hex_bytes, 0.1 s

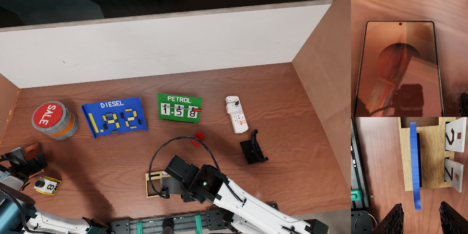R 22 718 81, -19 98 7, -13 -10 99, 34. L -683 858 205, -32 70 64, 89 -1 46, 95. Camera 878, -2 89 45, 100 2 0

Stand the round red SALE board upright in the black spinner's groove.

800800800800800800A5285280B75681080780E00A
